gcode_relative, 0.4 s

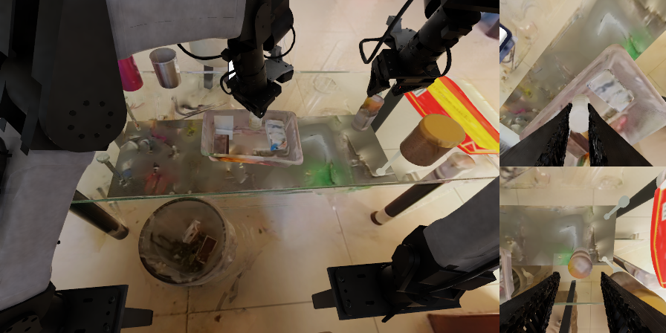R 379 -361 126, 27 -1 -96, -2 -100 1, 58. L 384 -78 70, 17 -19 -97, -76 -65 0, 23. Camera -23 -9 458, 54 -8 -84, -8 -100 4

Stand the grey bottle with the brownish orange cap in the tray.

T1 G91 G1 X0.1 Y-0.7 Z-0.4 A0.4 B-0.2 C0.0 S59.3
T2 G91 G1 X0.3 Y-0.3 Z1.0 A0.0 B0.0 C0.1 S12.6
